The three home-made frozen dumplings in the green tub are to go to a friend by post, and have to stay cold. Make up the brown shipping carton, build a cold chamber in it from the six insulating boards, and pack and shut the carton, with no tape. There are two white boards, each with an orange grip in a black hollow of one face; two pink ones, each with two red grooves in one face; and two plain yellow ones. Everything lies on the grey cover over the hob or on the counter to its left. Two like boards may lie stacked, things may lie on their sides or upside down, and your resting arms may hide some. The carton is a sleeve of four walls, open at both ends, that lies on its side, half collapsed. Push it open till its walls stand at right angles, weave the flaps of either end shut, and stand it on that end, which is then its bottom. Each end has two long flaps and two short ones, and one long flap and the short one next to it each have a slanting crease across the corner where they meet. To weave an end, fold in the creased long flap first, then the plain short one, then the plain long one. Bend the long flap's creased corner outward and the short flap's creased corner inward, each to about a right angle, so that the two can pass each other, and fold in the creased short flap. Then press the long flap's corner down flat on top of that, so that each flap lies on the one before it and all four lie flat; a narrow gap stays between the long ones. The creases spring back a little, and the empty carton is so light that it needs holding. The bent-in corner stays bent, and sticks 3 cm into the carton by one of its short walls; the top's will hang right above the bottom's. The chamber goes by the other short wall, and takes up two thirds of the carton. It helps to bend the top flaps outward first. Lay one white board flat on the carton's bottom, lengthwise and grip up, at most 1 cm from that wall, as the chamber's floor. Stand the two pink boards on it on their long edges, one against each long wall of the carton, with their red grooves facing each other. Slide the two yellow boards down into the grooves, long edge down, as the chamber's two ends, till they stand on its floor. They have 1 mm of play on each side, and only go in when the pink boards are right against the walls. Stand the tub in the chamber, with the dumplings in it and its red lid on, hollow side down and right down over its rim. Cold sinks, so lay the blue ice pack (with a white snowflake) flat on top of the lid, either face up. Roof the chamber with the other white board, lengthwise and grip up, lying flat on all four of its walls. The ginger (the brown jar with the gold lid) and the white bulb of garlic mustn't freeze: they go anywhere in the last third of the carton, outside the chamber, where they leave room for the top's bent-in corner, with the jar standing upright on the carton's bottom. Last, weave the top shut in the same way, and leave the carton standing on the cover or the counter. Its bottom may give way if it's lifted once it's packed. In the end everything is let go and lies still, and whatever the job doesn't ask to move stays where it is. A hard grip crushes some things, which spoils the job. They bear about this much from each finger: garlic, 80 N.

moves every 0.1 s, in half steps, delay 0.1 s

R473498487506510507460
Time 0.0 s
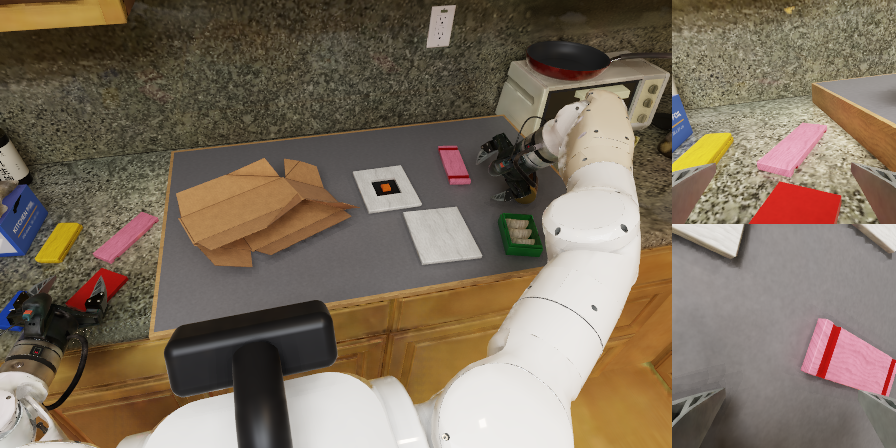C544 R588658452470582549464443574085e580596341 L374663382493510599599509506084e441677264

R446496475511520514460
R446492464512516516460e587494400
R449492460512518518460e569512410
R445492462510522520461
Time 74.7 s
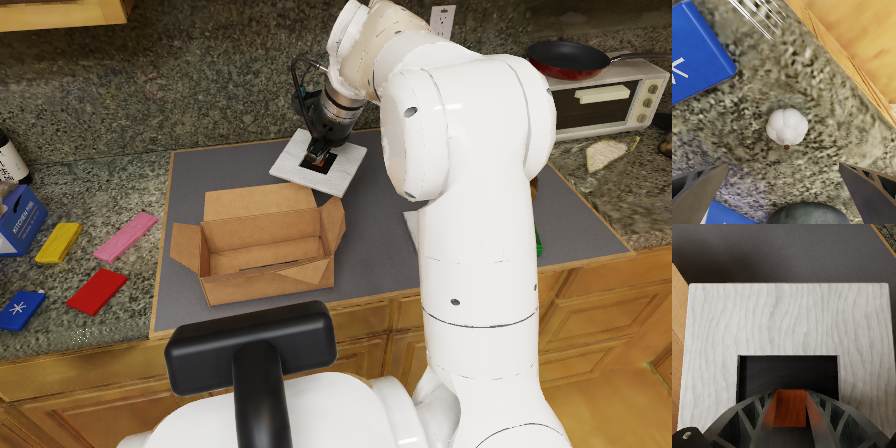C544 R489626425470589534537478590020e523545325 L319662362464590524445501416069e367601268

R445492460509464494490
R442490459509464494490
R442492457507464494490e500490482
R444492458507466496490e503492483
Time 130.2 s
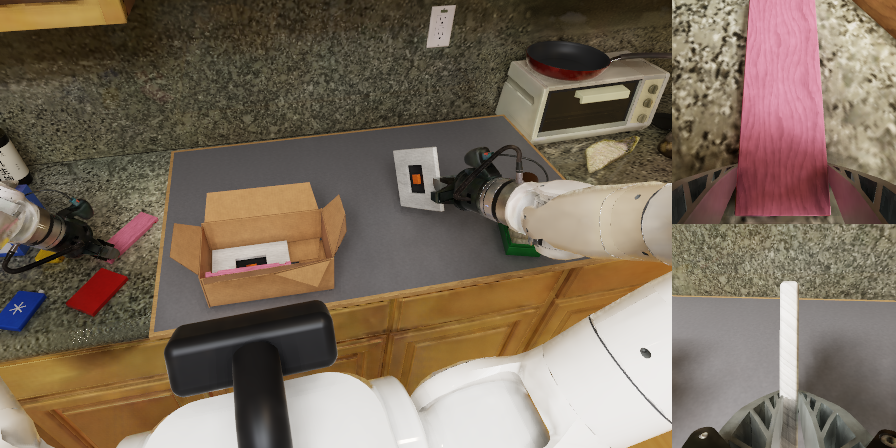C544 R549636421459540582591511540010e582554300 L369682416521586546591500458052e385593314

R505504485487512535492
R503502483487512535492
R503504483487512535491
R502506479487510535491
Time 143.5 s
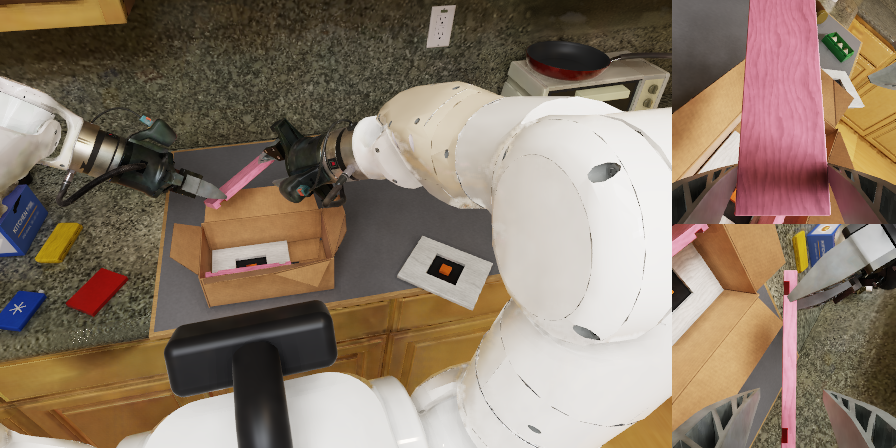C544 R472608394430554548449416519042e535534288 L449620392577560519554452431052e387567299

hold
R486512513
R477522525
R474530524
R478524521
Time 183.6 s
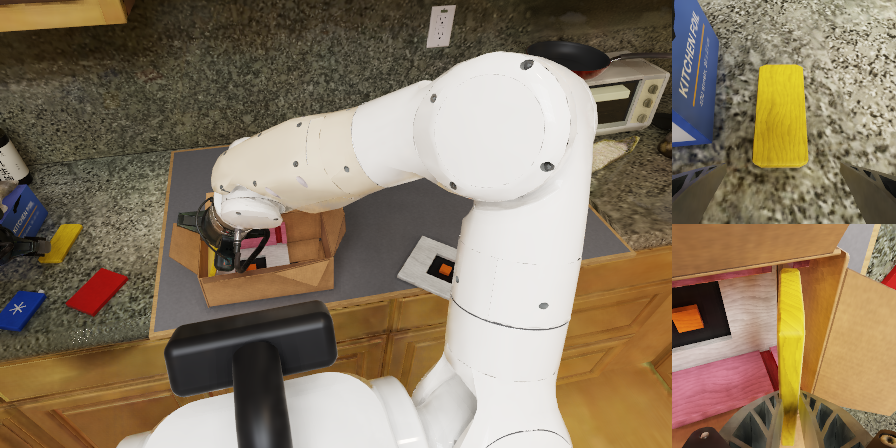C544 R443642390459580544409464481010e533543323 L339667404501576565600499499071e372590288

R509506494
R510508498
R512510500
R506506499501500487492
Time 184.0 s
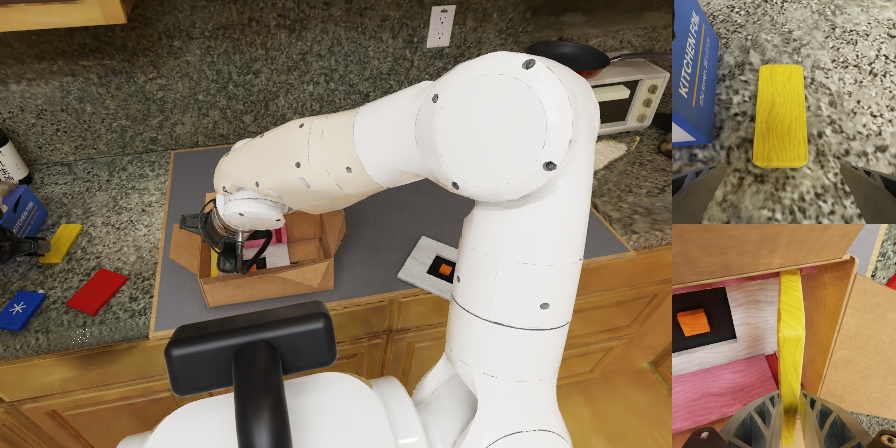C544 R445643389459580544409464481010e532543322 L339667404501576565600499499071e372590288

R500506498504500473492
R489504496505500466492
R487506497507500466492
R489506498506500478492
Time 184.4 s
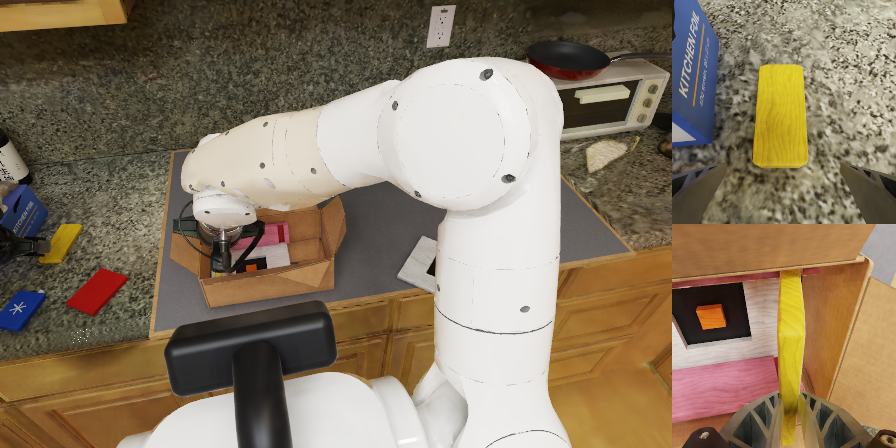C544 R445644389474585546404481481010e524543321 L339667404501576565600499499071e372590288

R489506496505498483492
R491506498504500479492
R489506496503500483492
R491512498500500492492
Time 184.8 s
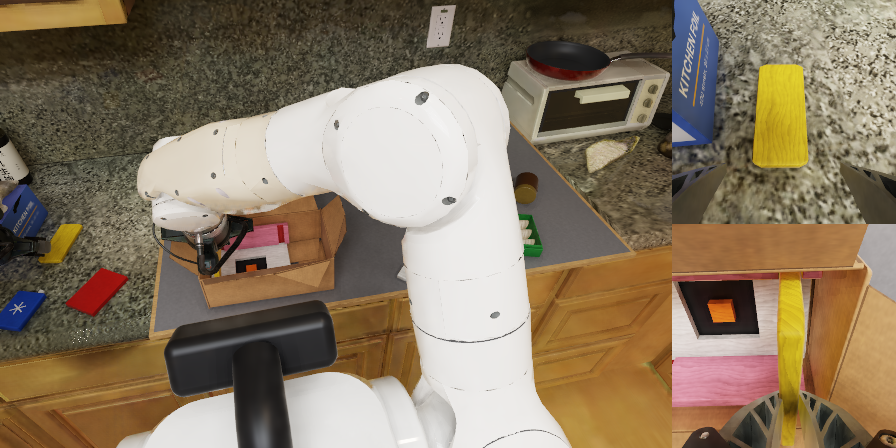C544 R443644389486586549402496480010e515544319 L339667404501576565600499499071e372590288

R498516498
R498518498e501508516
R500518498e506508517
R500516498
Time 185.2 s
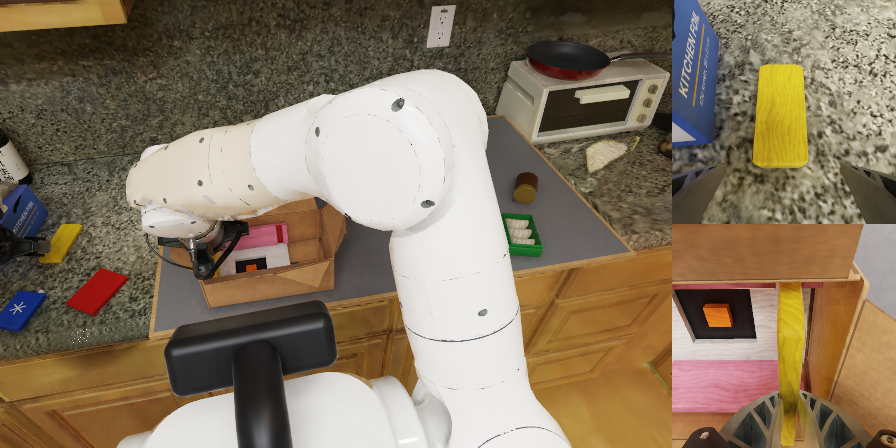C544 R442647389489586549402498480010e512546320 L339667404501576565600499499071e372590288

R502512500
R500514500
R500516498
R502518498
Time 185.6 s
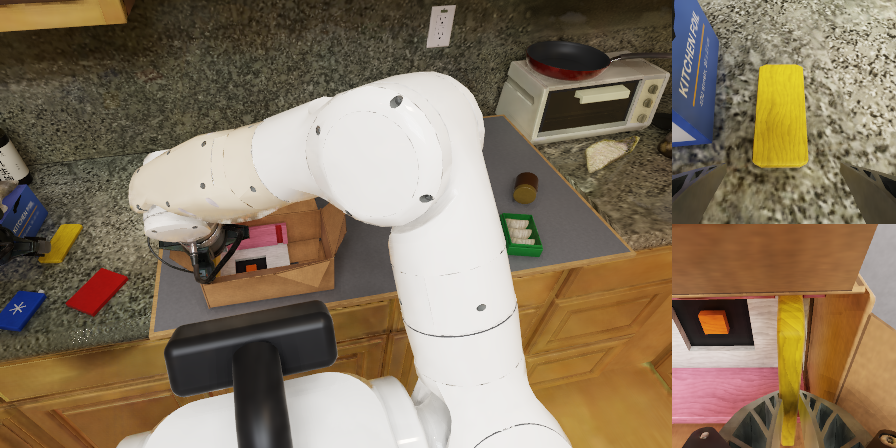C544 R442649389488587549402498480010e512547321 L339667404501576565600499499071e372590288

R502518498
R500518500e503508516
R500516500e506508517
R502514498
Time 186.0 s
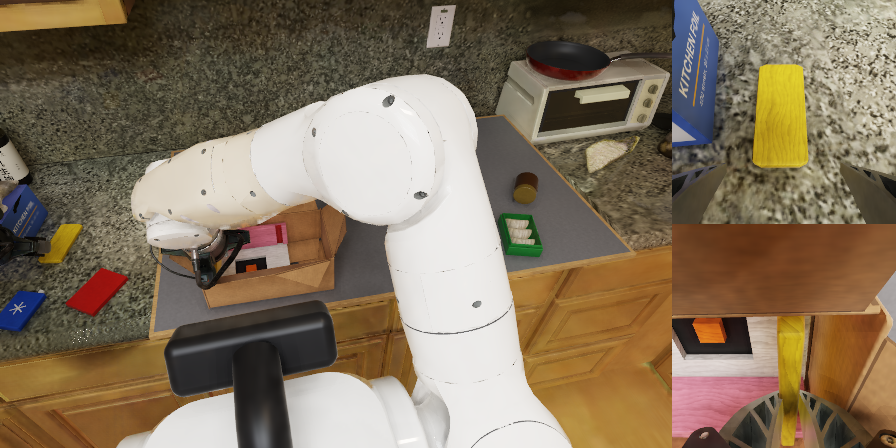C544 R442652389488586549402498480010e511548323 L339667404501576565600499499071e372590288

R502512500
R502512498
R502514498
R502514498
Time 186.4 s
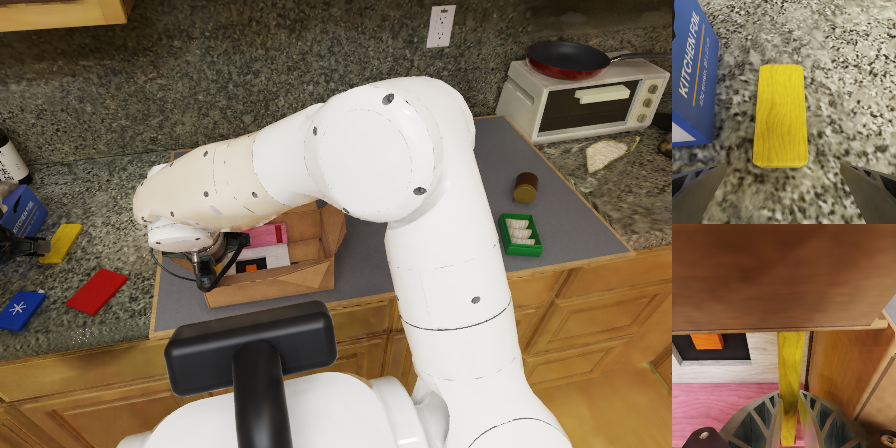C544 R442654389488586549402498480010e511548324 L339667404501576565600499499071e372590288

R502516498
R502516498e505508515
R504518497e506510517
R500500500500500500492
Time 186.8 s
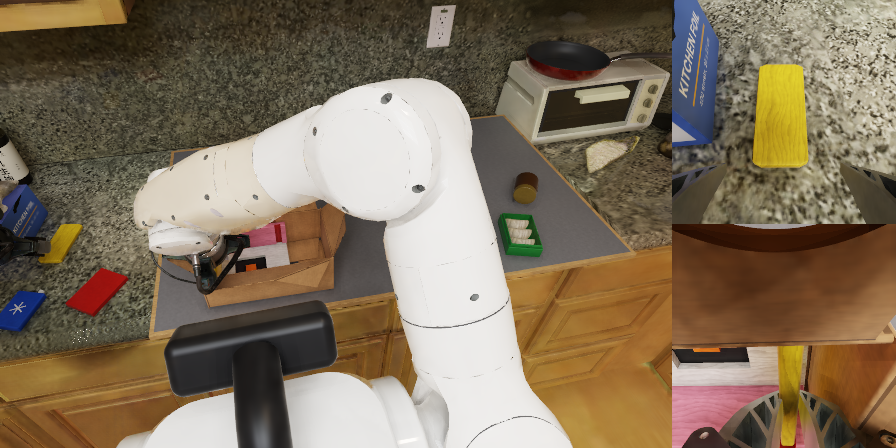C544 R441654390488586550402498480010e511549325 L339667404501576565600499499071e372590288

R500500500
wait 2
R502504498500500500514 L499524515
R502504498500500500505 L496550531500498502500
L499548525
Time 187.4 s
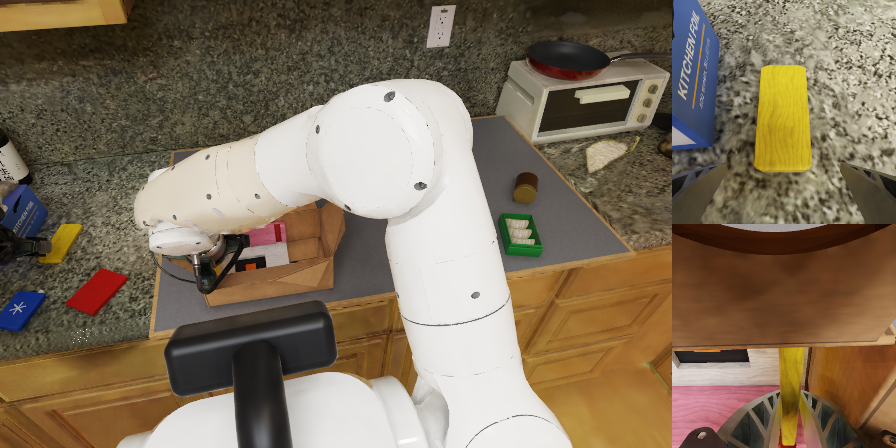C544 R441654390488586550402498480015e512549326 L338670406501576565600500500071e372591291

R500478498 L498542521
R500458500 L495536524
R499458504 L501530516
R500460508 L500518510
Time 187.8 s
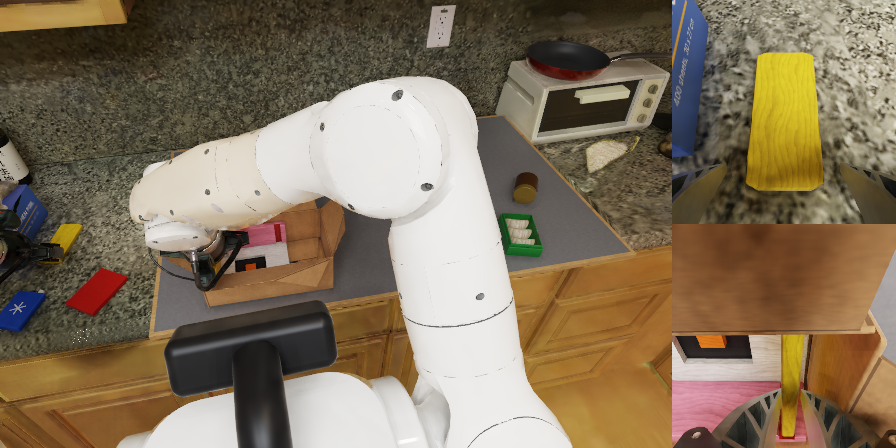C544 R441651389489586549402499479015e513548325 L338679411500577564600500500071e375595298

R499464504 L500510510
R497460505 L502512508
R499466504 L501508506
R499472504 L501506506
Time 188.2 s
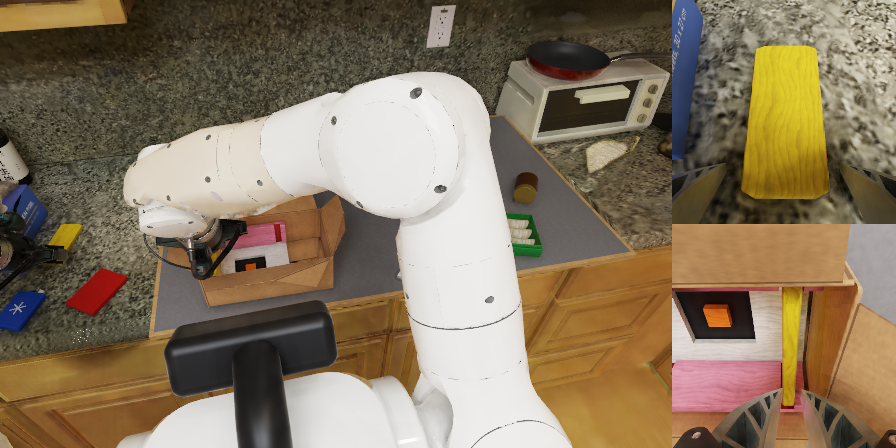C544 R441646389489586549402499479015e514547324 L338682412500577564600500500071e376597301

R499476504 L501504506
R499478504 L501504504
R499478504 L501504504
R499476504 L503506504
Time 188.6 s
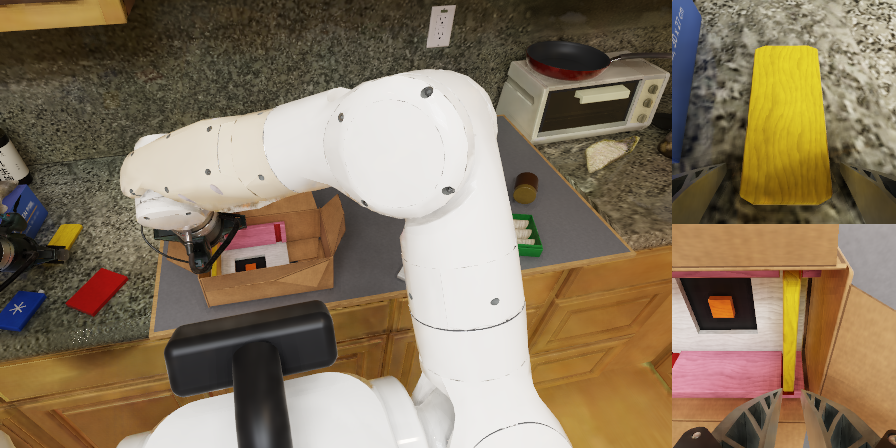C544 R441642389489586549402499479015e515546323 L338682413500576565600500500071e376598302

R498480502 L502506502
R498486502 L502506500
R498492502e508502507 L502506500
R499492504e508502507 L504506499
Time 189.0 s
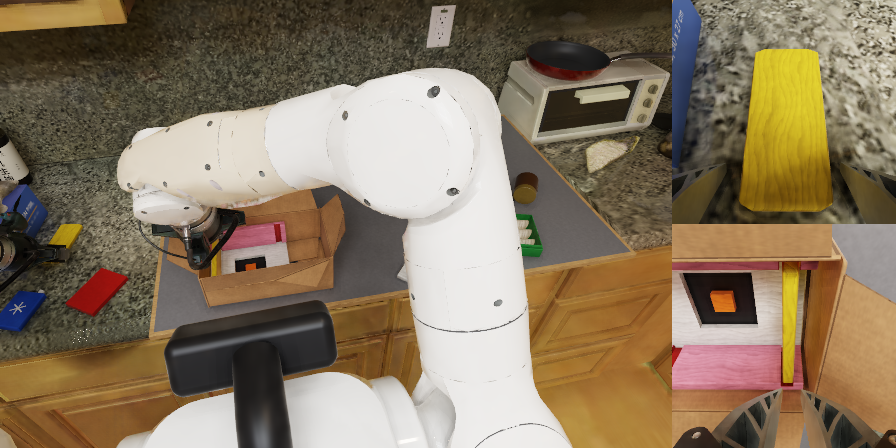C544 R441640389489586550402499479015e516546322 L338682414500576565600500500071e376598302

R499494504 L504506497
R501496504 L504504497
L504504497
L504504497
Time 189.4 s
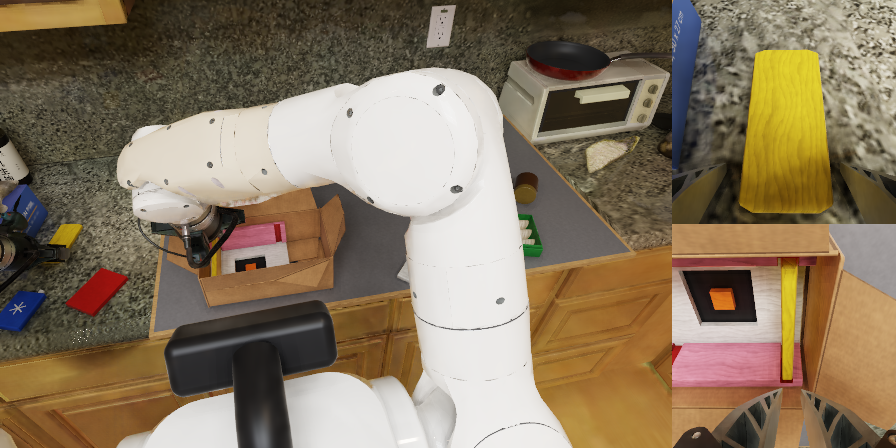C544 R441640389488586550402498480015e517546323 L338682414500576565600500500071e376598302

L502504498
L502504498
L502504498
L502504498
L502504498498500498460
L502504498498500498460
L493504497498500502460
L493500497500500502460
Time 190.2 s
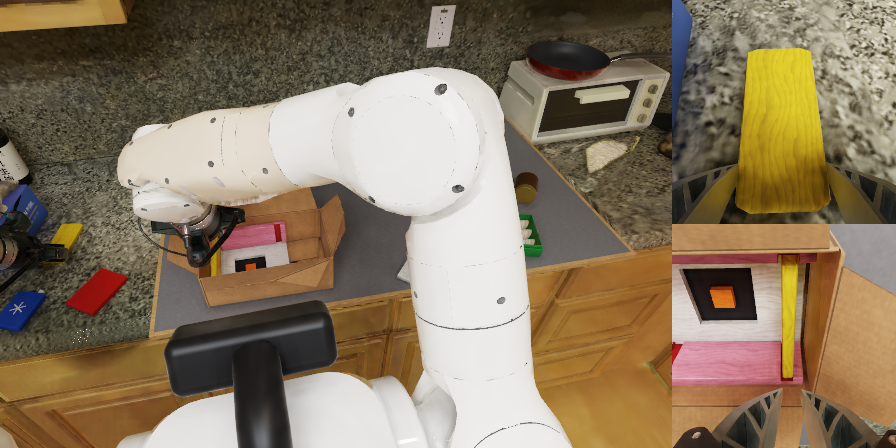C544 R441639390488586550402498480015e517546323 L339683414501576565600499499052e376598303

L493500495500498502460
L495500495498498500460
L495500497
L493500497
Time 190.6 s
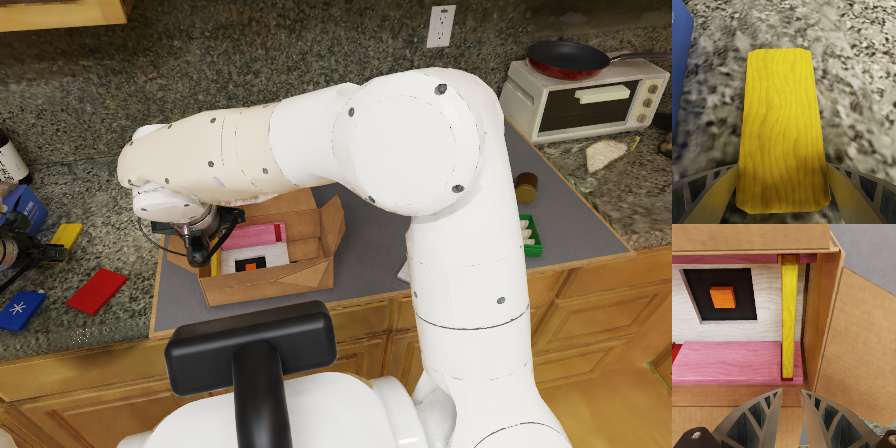C544 R441639390488586550402498480015e517546323 L339683414501576565600499500052e376598302

L496500499
L496500499
L496500499
L496500499
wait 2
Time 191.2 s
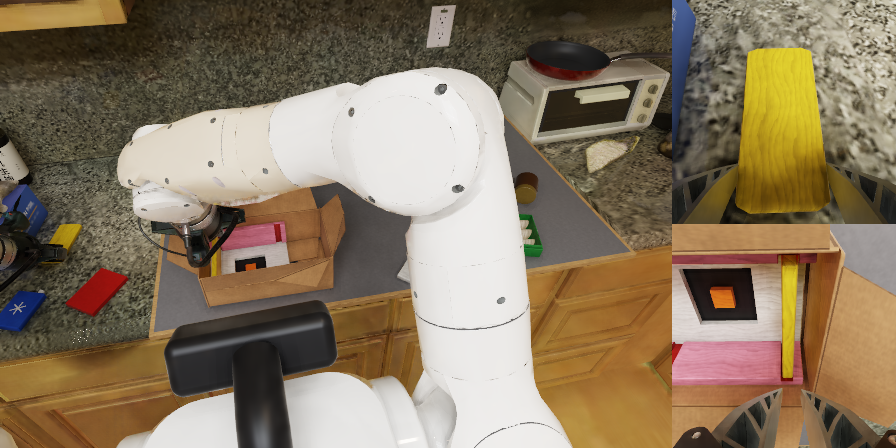C544 R441639390488586550402498480015e517546323 L338683414500577564600499500052e376598303

hold
hold
R505460505499502504520 L510454500502502498490
R512420510500504508520 L518410500
R527406529502510520512 L553392507506504489490
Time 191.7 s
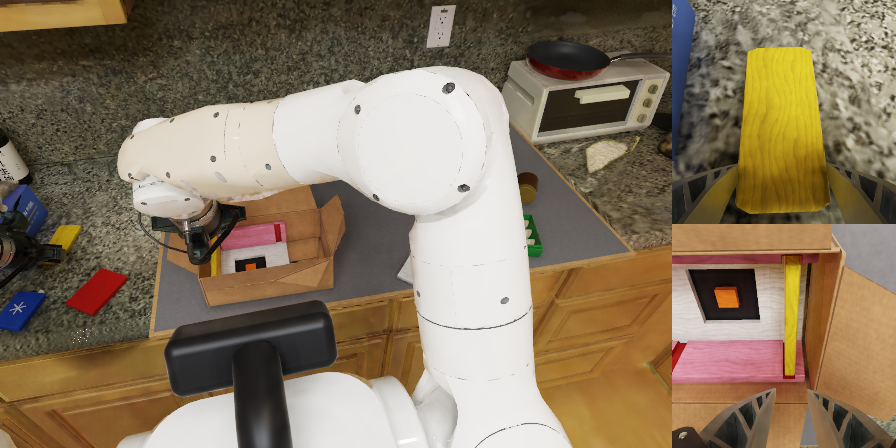C544 R442636390488586549402497480028e520545323 L339679412501578563600499500052e376596301

R541418539500514529500 L584404509506508480490
R554428542499518533500 L601418505505510476490
R551426540499518533500 L602414507507510476490e486492462
R551426538499516533500 L604416507507510476490e486498464
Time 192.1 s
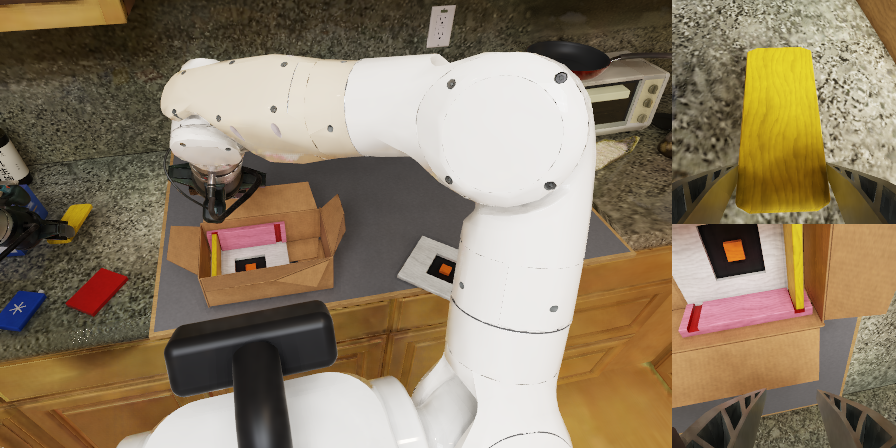C544 R450620397477583551403479490034e534542321 L355663412513577563599487495052e374589295

R551426540499516533500 L602416509509508476490
R544438536498514529500 L591430508506508480490
R537448529499512525500 L577440506507508482490
R532454524501510522500 L568448504505506485490
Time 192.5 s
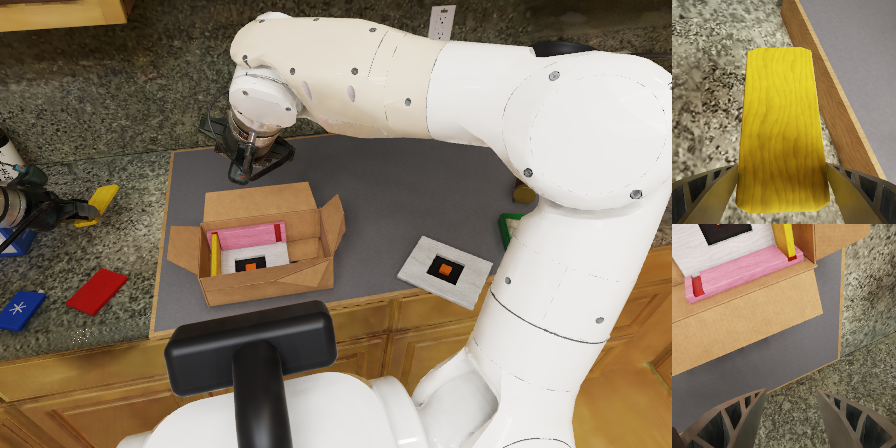C544 R459607405466578553408460500034e548543319 L373651412528572564596472490052e373588290

R522468516501506514500 L546464503504504489490
R521468514499506515500 L550460506506504489490
R524462519500508518500 L560458504505506485490
R532452526501510522500 L572450503505508485490
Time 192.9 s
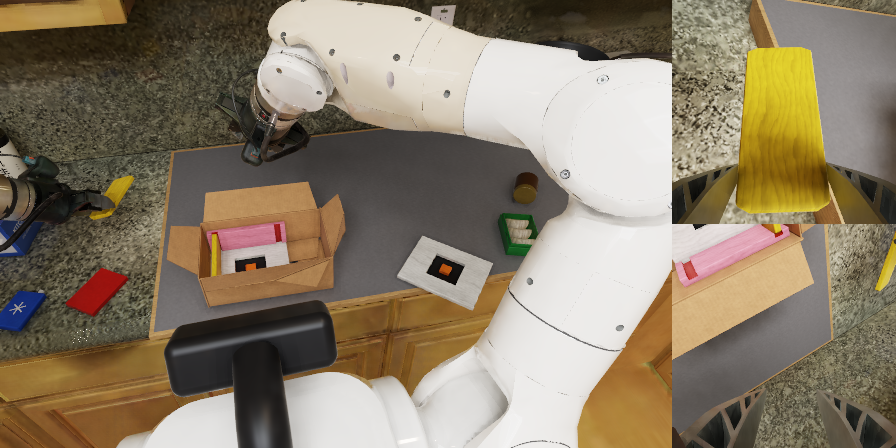C544 R464601408461574555413450505034e555545319 L383645412536569563592464487052e373587289

R522466518499508515500 L548462504504504489490
R508482509499504506500 L550462504504504489490
R500494502e507506505 L560458502505506487490
Re507506505 L574448501505508485490
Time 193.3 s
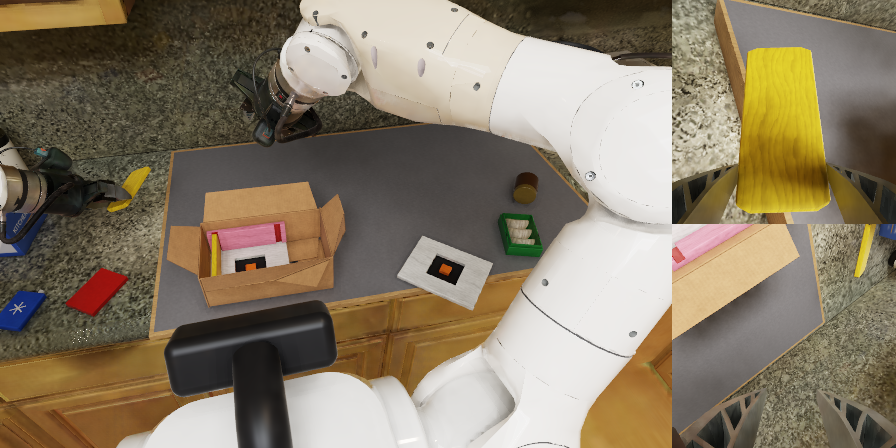C544 R468595412457570557418443509034e559546318 L394640412543565563589456484052e373587288

L547462502504504489490
L547462502504504489490
L562458501505506487490
L574450503505508485490
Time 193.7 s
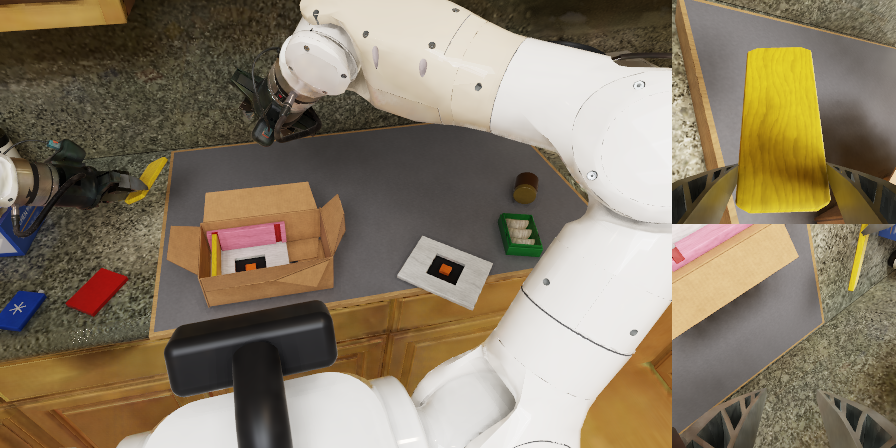C544 R468595411457570557418443509034e560547319 L404634412551560562584449481052e373586288

L550462504504506489490
L549462502504504489490
L561458500505504487490e506484501
L576452501505508485490e507484505
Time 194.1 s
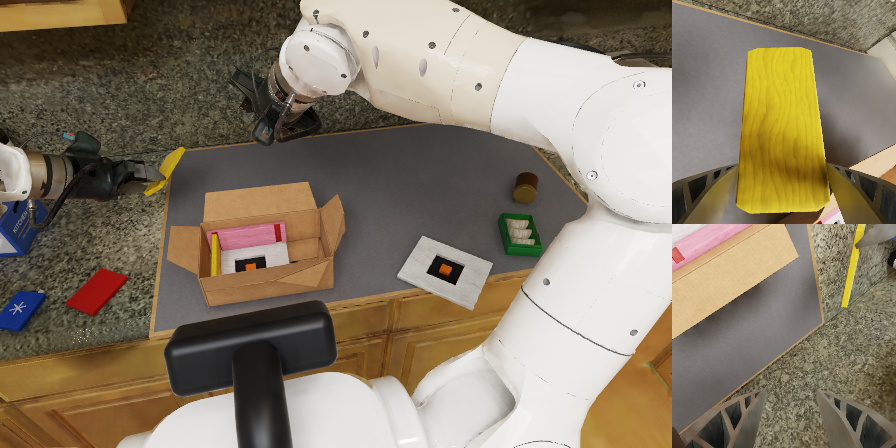C544 R468595412457570557418443509034e560547319 L415628412557555561578442478052e373585289

L551468500502506489490
L551470500504506489490
L563468499503506485490
L575462499503508483490
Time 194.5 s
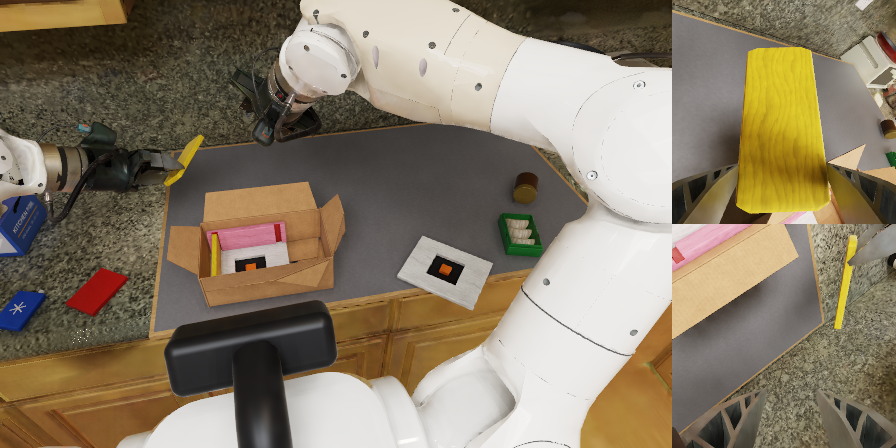C544 R468595412457570557418443509034e560547319 L426622412564548560572436475052e374584290

L551472500504504489490
L553474499504504489490
L567470498503506485490
L573468497503508485490
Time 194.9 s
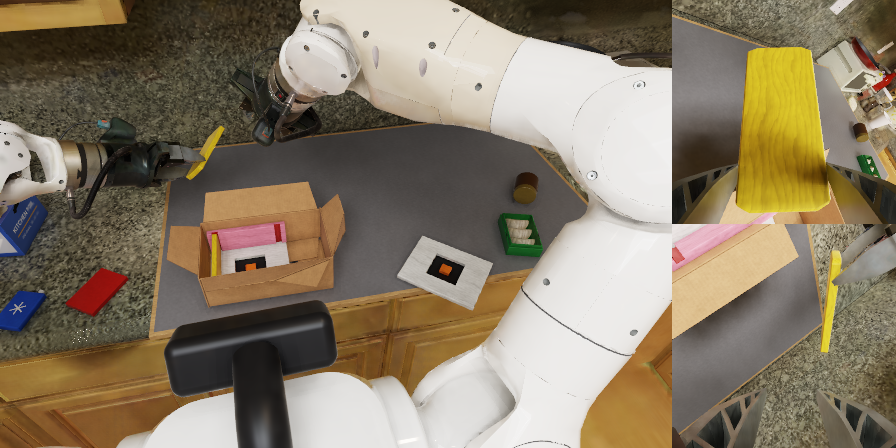C544 R468595412457570557418443509034e560547319 L437618412570542558565430472052e375583291

L553476497504506489490
L545478499504504489490
L543478499502504489490
L542480497502504491490
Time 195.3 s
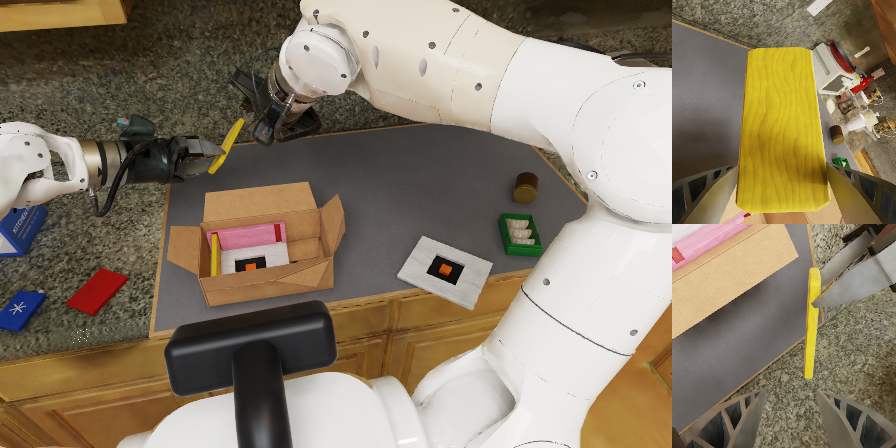C544 R468595412457570557418443509034e560547319 L447615412575535556559425469052e376583293

L535480499503504493490
L528484498503504493490
L524484499503502493490
L520484500
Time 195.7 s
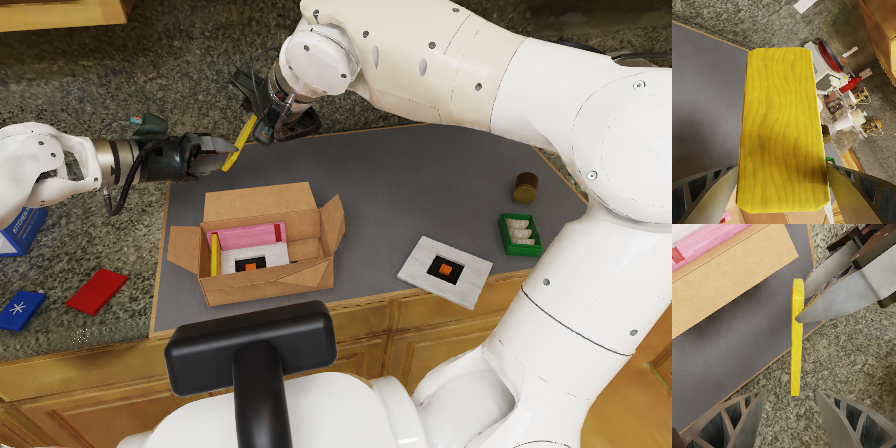C544 R468595412457570557418443509034e560547319 L453613412577532555555423468052e377583295

L520484498501502496490
L520484500
L520484500503502495490
L516486499
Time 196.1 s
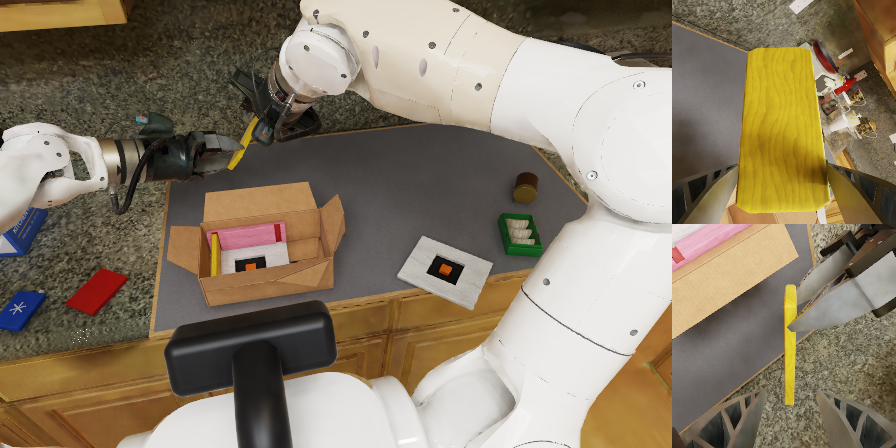C544 R468595412457570557418443509034e560547319 L456612412578530554553422468052e377583296

L510488498
L508488498
L506488499
L506488501
L504488501
